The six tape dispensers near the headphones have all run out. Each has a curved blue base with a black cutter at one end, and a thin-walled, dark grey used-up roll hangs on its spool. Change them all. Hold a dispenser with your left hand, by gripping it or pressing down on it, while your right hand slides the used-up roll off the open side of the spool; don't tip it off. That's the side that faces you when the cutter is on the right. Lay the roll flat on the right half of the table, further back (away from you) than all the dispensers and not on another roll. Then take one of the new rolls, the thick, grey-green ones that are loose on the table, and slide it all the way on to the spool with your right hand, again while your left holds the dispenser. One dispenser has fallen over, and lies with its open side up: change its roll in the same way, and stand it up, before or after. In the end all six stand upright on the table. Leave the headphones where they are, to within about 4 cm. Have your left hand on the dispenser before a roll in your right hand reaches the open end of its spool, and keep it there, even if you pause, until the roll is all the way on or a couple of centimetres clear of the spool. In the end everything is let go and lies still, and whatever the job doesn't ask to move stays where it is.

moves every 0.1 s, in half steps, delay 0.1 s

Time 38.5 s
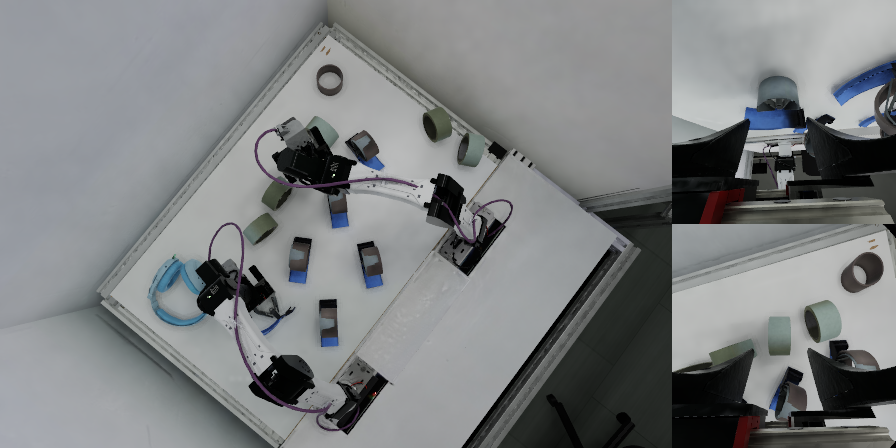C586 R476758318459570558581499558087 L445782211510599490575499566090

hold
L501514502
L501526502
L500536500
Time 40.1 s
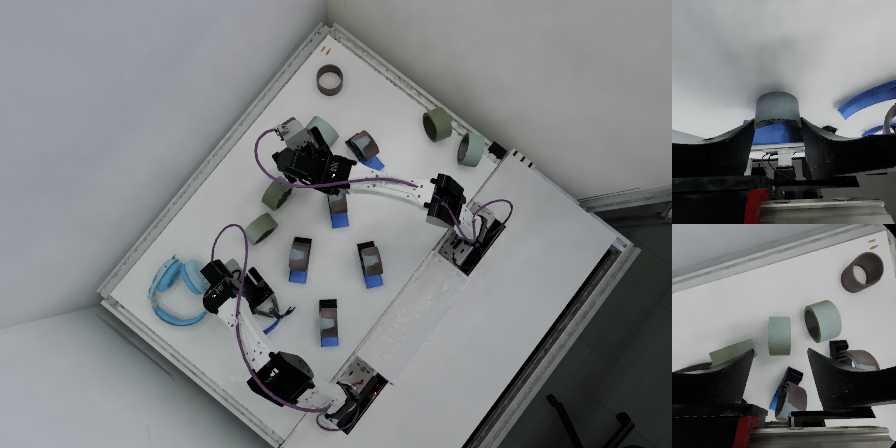C586 R476758318459570558581499558087 L445789212508599492575499567069

hold
L500460500503500503490
L497416503505500506490
L496402501514500514490
L493390503523498525490
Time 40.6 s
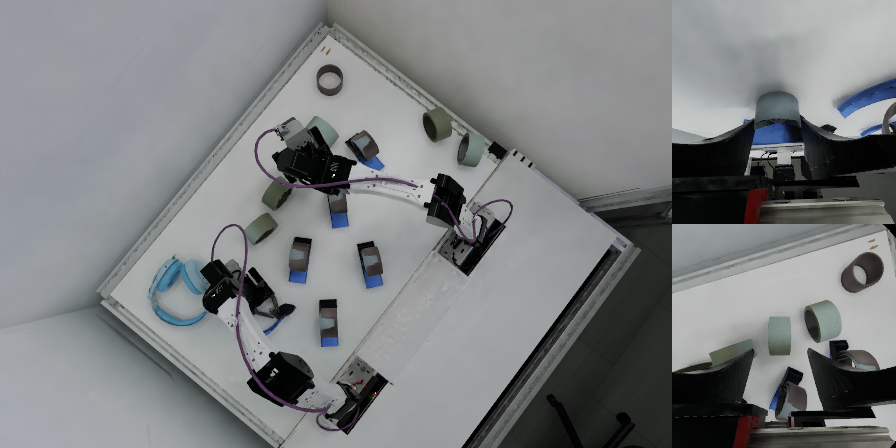C586 R476758318459570558581499558087 L446787212509599491574499567069

L494390502532496536490
L493400503536494541490
L483414508539494545490
L477424516541494547490
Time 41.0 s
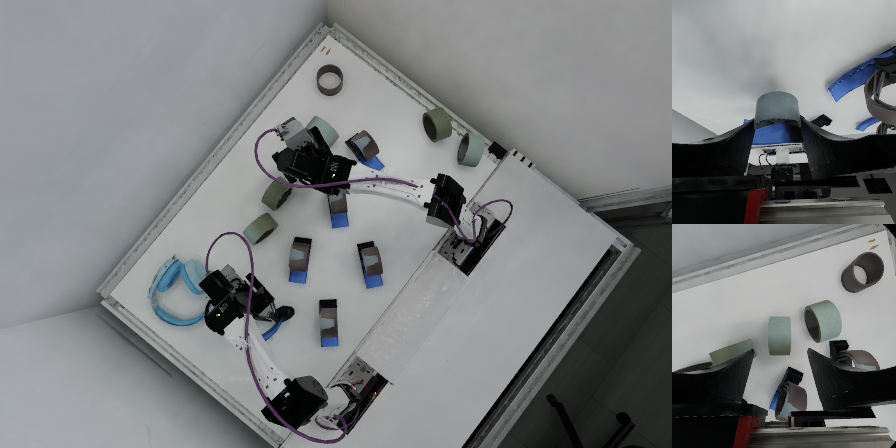C586 R476758318459570558581499558087 L447774210497600503572501569069

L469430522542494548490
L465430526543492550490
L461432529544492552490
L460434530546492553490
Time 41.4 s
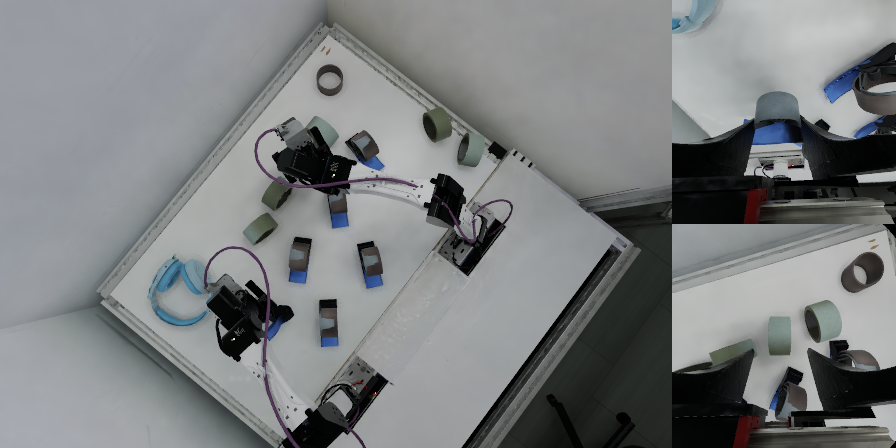C586 R476758318459570558581499558087 L446767209479596517569502572069

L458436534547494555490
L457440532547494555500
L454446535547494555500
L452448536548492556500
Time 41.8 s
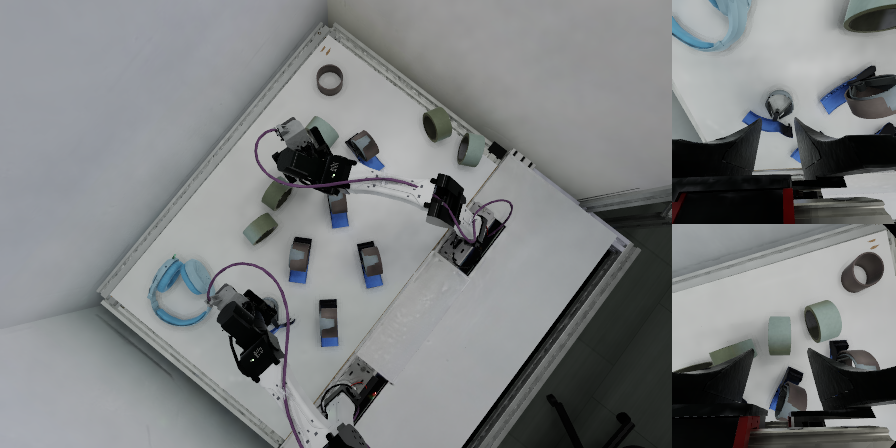C586 R476758318459570558581499558087 L445762209460586531567503574051

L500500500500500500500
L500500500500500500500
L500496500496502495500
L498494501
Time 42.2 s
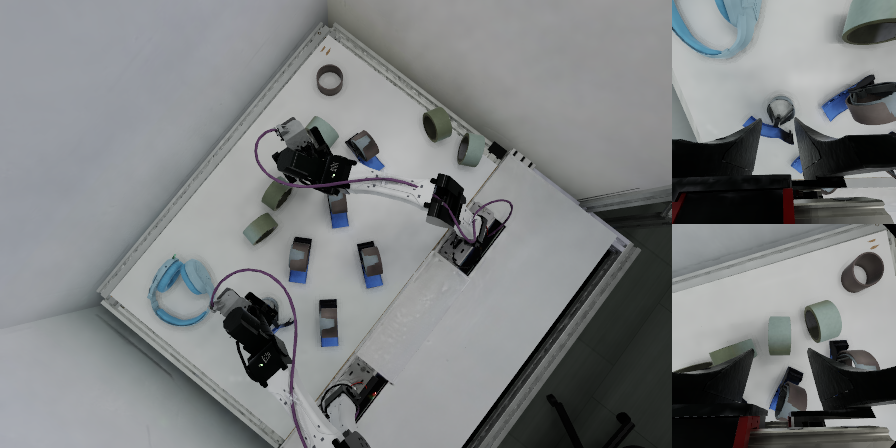C586 R476758318459570558581499558087 L444763209455583534565504576051

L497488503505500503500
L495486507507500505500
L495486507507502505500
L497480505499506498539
